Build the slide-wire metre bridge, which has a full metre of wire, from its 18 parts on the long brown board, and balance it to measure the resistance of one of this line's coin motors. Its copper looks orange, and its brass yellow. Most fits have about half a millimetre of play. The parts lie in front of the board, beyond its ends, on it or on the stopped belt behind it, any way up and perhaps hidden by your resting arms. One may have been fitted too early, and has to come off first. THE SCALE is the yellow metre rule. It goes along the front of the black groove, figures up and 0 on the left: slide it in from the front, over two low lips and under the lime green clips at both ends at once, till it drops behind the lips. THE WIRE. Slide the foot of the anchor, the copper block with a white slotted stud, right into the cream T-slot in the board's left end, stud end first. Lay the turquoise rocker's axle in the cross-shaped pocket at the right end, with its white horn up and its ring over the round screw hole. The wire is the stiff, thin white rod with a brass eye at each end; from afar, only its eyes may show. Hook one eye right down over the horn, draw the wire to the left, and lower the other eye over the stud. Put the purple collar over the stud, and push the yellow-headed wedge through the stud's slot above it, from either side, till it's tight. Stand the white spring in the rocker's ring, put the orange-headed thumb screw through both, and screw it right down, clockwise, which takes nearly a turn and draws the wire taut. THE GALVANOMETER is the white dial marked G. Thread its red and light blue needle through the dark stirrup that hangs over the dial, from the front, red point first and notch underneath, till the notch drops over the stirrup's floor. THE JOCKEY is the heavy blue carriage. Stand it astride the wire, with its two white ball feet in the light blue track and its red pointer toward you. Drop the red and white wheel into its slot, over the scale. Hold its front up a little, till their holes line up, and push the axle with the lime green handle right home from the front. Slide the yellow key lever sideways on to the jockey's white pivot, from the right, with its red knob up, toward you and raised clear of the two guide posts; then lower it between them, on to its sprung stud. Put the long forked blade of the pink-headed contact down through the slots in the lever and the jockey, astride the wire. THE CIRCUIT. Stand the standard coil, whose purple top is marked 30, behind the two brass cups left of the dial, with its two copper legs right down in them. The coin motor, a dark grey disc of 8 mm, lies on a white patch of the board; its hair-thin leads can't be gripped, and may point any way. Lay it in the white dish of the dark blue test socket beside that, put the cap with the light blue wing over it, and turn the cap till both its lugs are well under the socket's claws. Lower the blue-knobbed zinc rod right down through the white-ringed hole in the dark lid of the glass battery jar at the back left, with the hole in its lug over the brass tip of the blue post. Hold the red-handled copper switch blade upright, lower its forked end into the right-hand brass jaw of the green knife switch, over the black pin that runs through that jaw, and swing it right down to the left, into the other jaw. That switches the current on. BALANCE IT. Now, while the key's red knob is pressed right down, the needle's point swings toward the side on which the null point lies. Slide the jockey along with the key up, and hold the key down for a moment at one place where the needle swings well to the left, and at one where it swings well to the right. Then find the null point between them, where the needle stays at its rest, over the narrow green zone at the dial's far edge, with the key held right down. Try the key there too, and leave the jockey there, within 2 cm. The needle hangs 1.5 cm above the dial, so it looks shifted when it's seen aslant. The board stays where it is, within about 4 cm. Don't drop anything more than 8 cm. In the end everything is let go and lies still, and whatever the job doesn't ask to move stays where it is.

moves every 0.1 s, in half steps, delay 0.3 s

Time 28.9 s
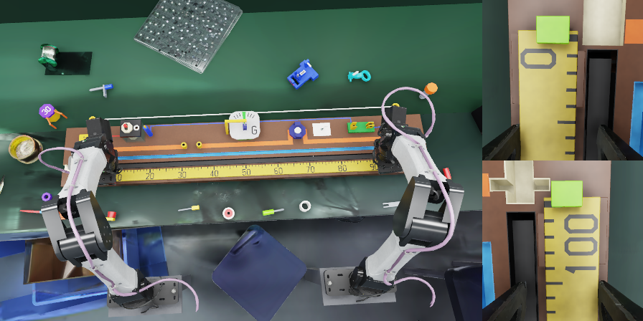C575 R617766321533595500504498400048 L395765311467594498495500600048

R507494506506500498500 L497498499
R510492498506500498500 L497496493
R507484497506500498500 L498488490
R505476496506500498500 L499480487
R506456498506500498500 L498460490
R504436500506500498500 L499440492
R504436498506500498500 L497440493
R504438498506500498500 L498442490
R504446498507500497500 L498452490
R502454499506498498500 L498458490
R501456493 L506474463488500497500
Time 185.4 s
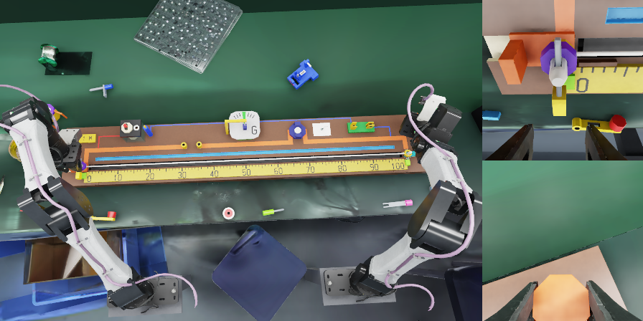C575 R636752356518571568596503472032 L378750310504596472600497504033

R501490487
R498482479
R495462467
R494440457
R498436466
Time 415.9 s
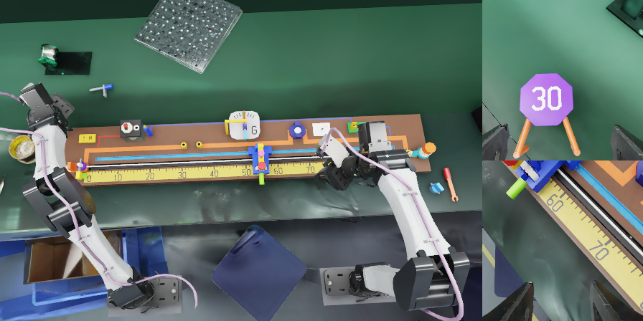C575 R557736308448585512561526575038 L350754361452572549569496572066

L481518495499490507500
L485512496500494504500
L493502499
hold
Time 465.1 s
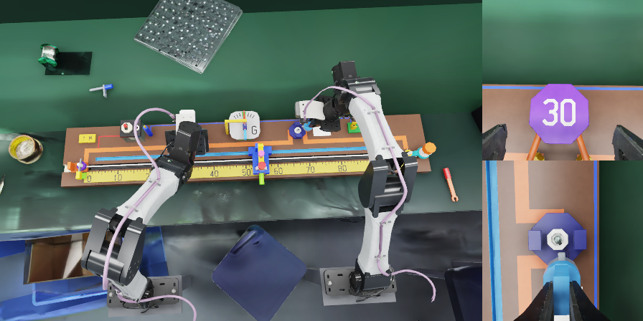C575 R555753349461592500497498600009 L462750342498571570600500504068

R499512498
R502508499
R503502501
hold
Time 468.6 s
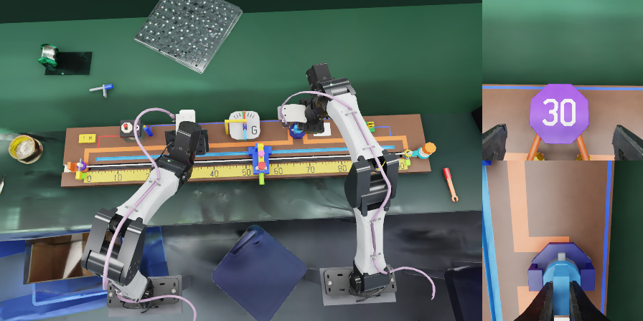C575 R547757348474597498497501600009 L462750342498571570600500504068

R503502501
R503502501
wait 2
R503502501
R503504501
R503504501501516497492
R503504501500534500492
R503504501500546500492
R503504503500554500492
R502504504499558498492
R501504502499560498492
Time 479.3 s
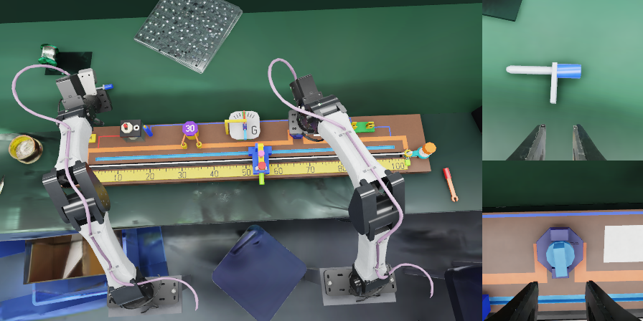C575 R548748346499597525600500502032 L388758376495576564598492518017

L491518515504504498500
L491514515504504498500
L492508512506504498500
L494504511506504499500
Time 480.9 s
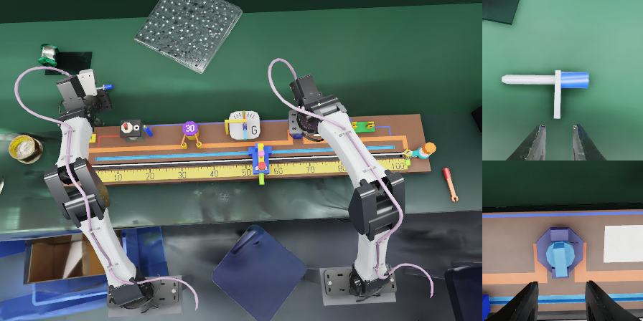C575 R548748346499597525600500502032 L386763378496574567598491516017

L499512509497500499500
L496524515
L495530518
L499524507
L502516506
L502506510
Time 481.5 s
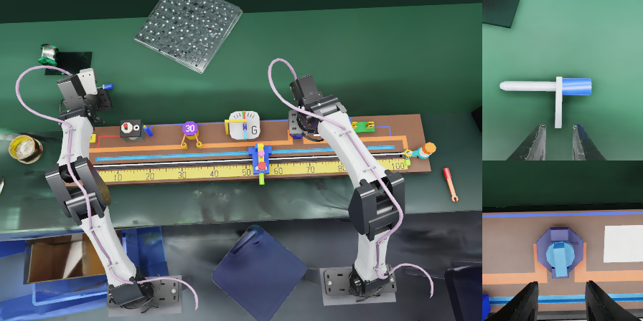C575 R548748346499597525600500502032 L385765381496574567598491516017

L502504514
L503508512
L503514507
L505516507
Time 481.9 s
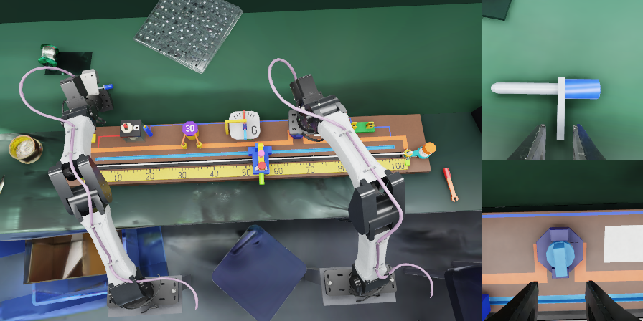C575 R548748346499597525600500502032 L385768382496574567598491516017

L504510505
L505504502
L506500499
L506498498
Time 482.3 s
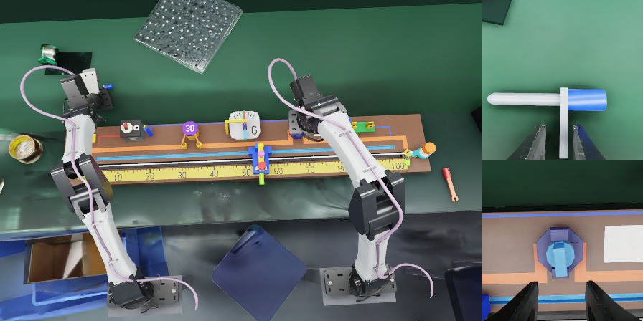C575 R548748346499597525600500502032 L384770384496574567598491516017

L506498498
L506498498
L506498499
L504498500
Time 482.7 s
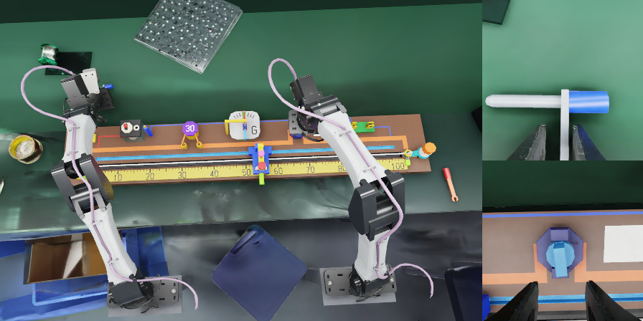C575 R548748346499597525600500502032 L384771384496574567598491516017

hold
hold
hold
L496500500
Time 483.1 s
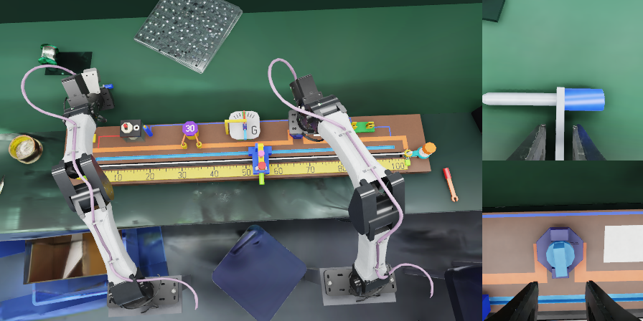C575 R548748346499597525600500502032 L385771384497575566598491515017

L496500500
hold
L497500499498500501483
L497500499500500500483
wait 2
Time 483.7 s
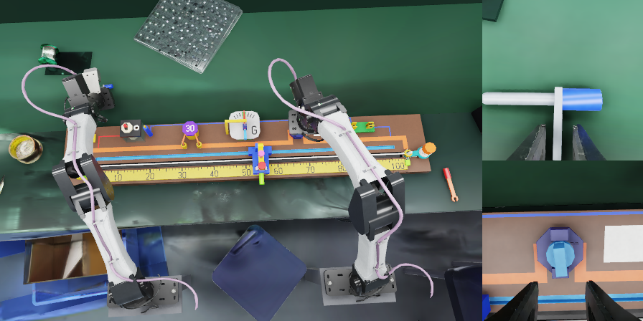C575 R548748346499597525600500502032 L385771384497575566598491516011

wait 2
L502472499
L502442499
L502444499
L498444501
L499452503
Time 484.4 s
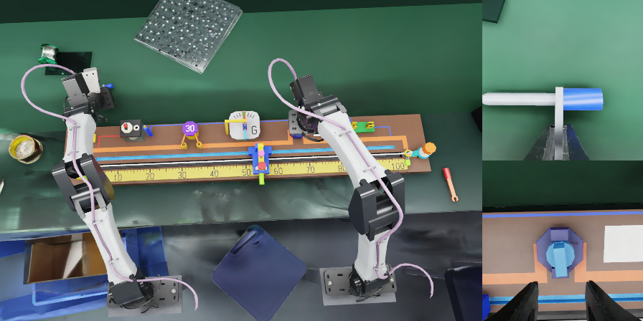C575 R548748346499597525600500502032 L385770384497576565598491516004

L499454503
L498450505
L499450507505502502497
L499450507507502501497
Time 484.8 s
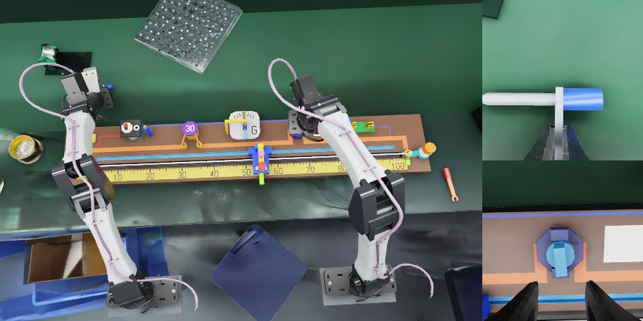C575 R548748346499597525600500502032 L385770383497577563598490516004

L499452509508502503497
L501464506505500502497
L502480504
hold
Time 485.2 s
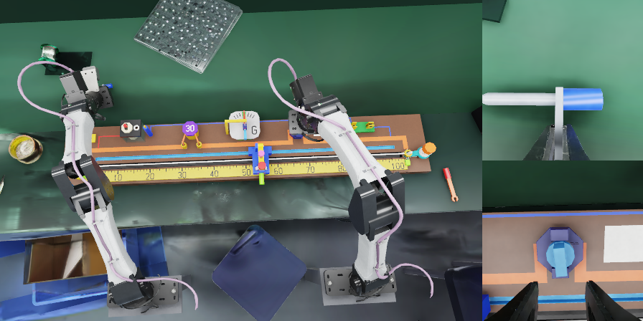C575 R548748346499597525600500502032 L385767383497577564598490516004

L499510498
L499510498
L500508500
L500508500
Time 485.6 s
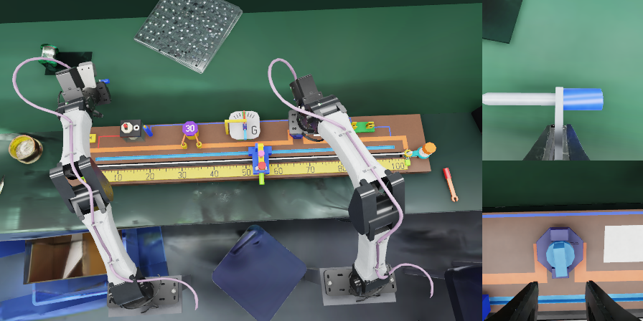C575 R548748346499597525600500502032 L385762384497575566598491516004

L500508500
L500510500
L500510500
L500510500
L499508498
L498476481
L500444465
L502408440
L504368429
L501360410503502503497
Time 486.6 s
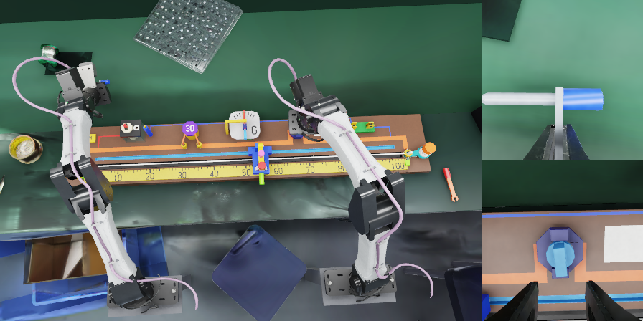C575 R548748346499597525600500502032 L385763383497576565598490516004

L501378397
L505430391
L511470393495504498497
L513492403495506498497
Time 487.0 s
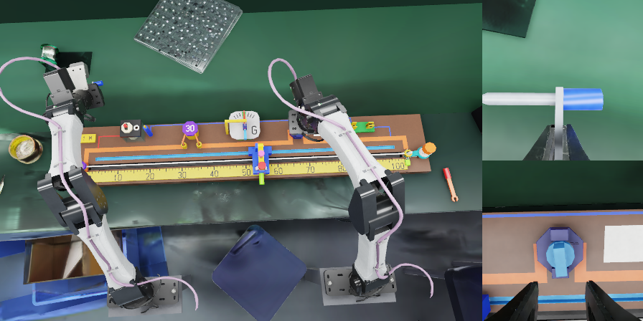C575 R548748346499597525600500502032 L386745373496576565598491517004

L513498409499506498497
L511490415504506498497
L511484415507506501497
L507480445507506501497
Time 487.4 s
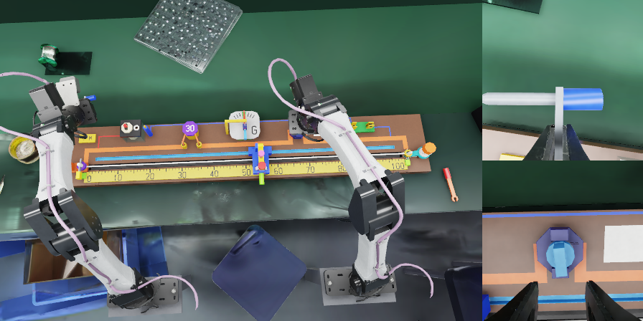C575 R548748346499597525600500502032 L387739355496578562598491518004

L509484444507506501497
L510492437507506501497
L514504411504504500497
L510498432504504500497
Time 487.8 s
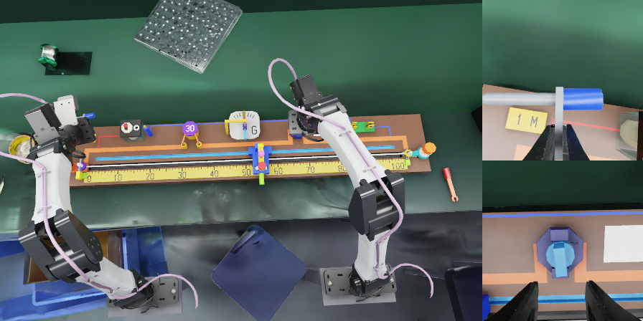C575 R548748346499597525600500502032 L387737343496578562598491517004

L509492440507506501497
L512494436507506501497
L516504415504506498497
L515502433504506498497
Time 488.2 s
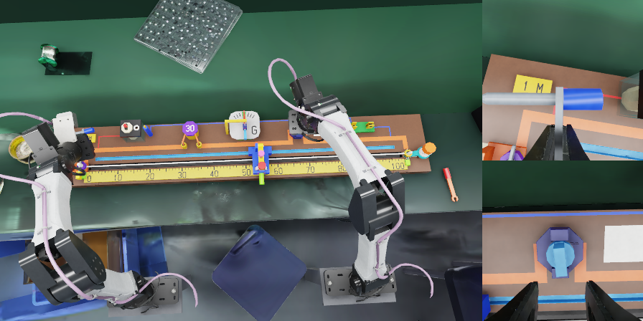C575 R548748346499597525600500502032 L388738331496578562598491518004

L514504435504506500497
L517514429504508498497
L520522411501506497497
L515514435504506498497
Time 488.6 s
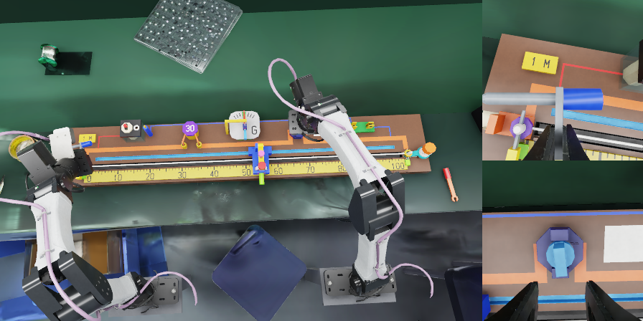C575 R548748346499597525600500502032 L389736320495577564598492518004

L517518438504508498497
L520530435504508498497
L520544420501508497497
L517552423504508498497
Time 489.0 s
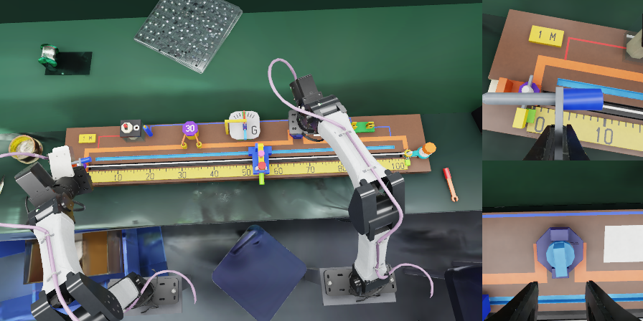C575 R548748346499597525600500502032 L389738308494576565598492518004

L514558435504508500497
L512566442506510499497
L514572452506510499497
L512572462507510501497
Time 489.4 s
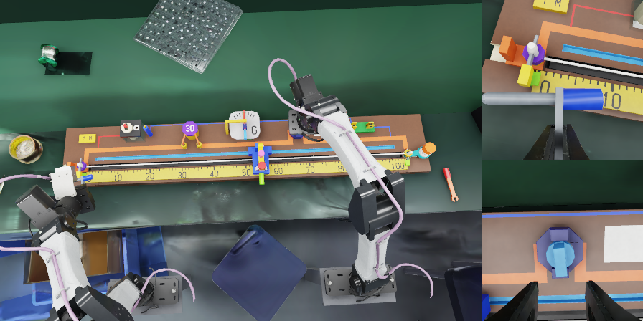C575 R548748346499597525600500502032 L390744296494576564598492519004

L511568471510510502497
L510554483508510503497
L510548489507510501497
L512540497507510501497
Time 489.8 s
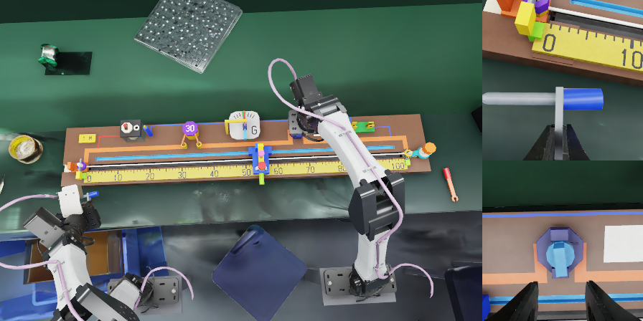C575 R548748346499597525600500502032 L391755287494577564598491519004

L514542496506508499497
L517540495506506498497
L515534495506506498497
L514526498506506498497
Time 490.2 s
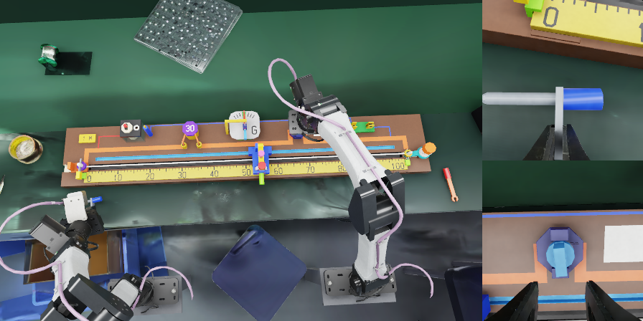C575 R548748346499597525600500502032 L390762285494576565598492518004

L514524498506504498497
L516524497503504497497
L517524495502504495497
L517526495502504495497
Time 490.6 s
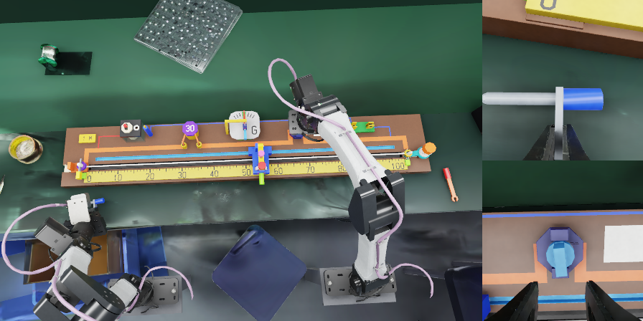C575 R548748346499597525600500502032 L390766284494575566598493517004

L519526494502504495497
L521524493501504493497
L521518493501504493497
L519512494501504493497
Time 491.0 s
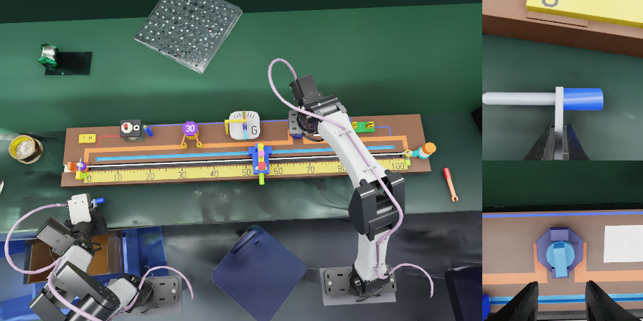C575 R548748346499597525600500502032 L390768285493574567598494517004

L521512493501504493497
L523514492501504493497
L523514492501504493497
L518512492499504494497
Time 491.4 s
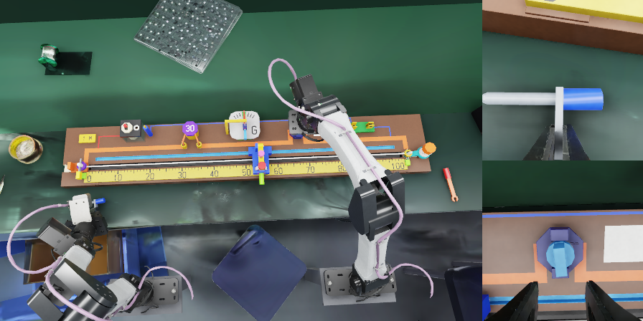C575 R548748346499597525600500502032 L390769285493574567598494517004

L511508495
L506502498
L504502498
L504502498
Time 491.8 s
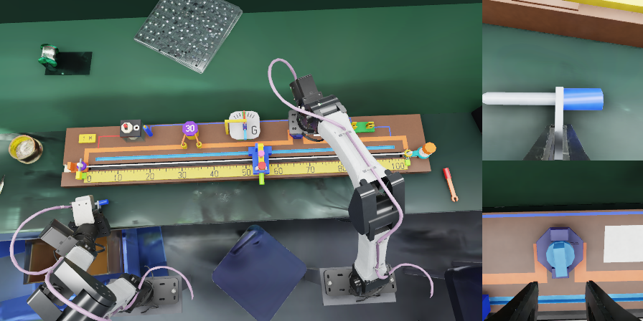C575 R548748346499597525600500502032 L392771284496574567598492516004

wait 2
L502500499500500500514
L500500500500500500513
L500498500500500500511
L499496498
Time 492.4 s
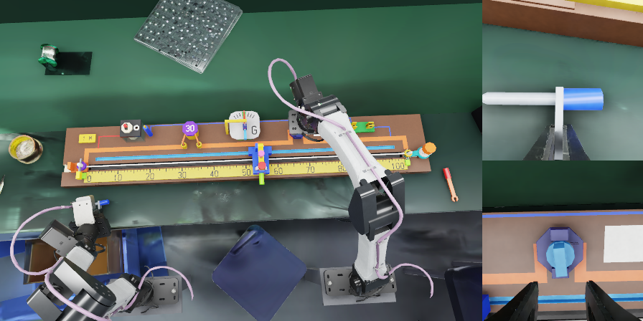C575 R548748346499597525600500502032 L392771284496574567598491515004

L504490489
L507482482
L504460474
L502444469
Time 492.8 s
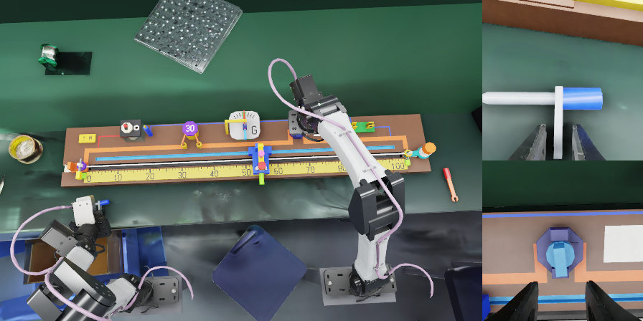C575 R548748346499597525600500502032 L392771284497574567598491515016

L502458475
L503476488
L507494497498504494500
L504494500
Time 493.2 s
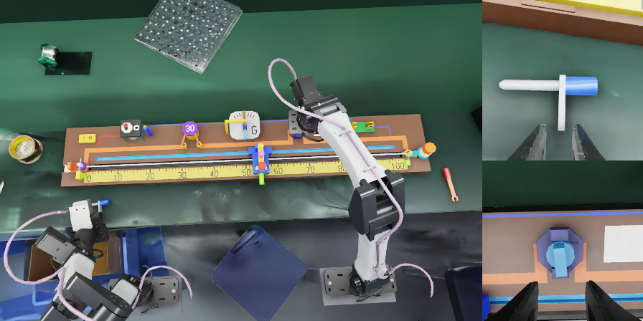C575 R548748346499597525600500502032 L392765280494573568598493516016

L497492503
L493490505
L492490506
L493492503
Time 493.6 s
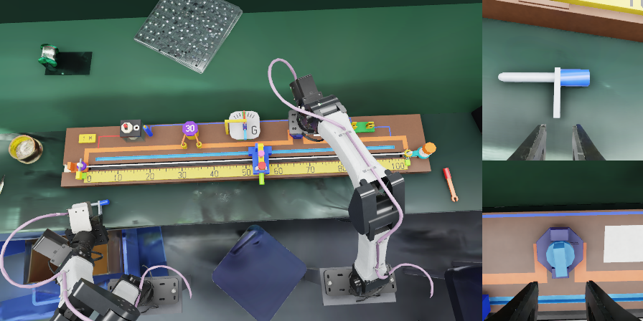C575 R548748346499597525600500502032 L394764278497574567598490515016

L496496502
hold
hold
hold
